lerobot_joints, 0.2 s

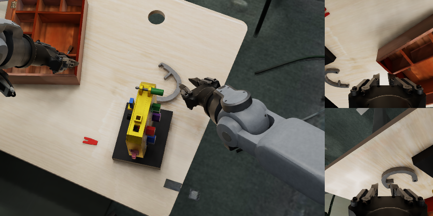R joints 12 75 -78 79 -91 18 -20, 567 169 47, 44 56 -70, -79 61 -1, 28. L joints 144 7 -84 -90 95 -28 -14, 495 444 79, 48 -24 -85, 28 95 -11, 19. Camera 108 33 1015, 35 15 -92, 40 -92 0
{"right_j1.pos": 12.5, "right_j2.pos": 75.4, "right_j3.pos": -78.0, "right_j4.pos": 79.4, "right_j5.pos": -90.7, "right_j6.pos": 17.7, "right_j7.pos": -20.0, "right_grip.pos": 31, "left_j1.pos": 144.1, "left_j2.pos": 6.5, "left_j3.pos": -83.8, "left_j4.pos": -89.9, "left_j5.pos": 94.9, "left_j6.pos": -27.6, "left_j7.pos": -14.2, "left_grip.pos": 22}

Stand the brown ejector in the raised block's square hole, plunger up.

{"right_j1.pos": 10.7, "right_j2.pos": 76.6, "right_j3.pos": -76.6, "right_j4.pos": 77.2, "right_j5.pos": -92.0, "right_j6.pos": 18.2, "right_j7.pos": -19.5, "right_grip.pos": 32, "left_j1.pos": 144.1, "left_j2.pos": 8.1, "left_j3.pos": -84.3, "left_j4.pos": -89.1, "left_j5.pos": 90.6, "left_j6.pos": -30.2, "left_j7.pos": -9.2, "left_grip.pos": 21}
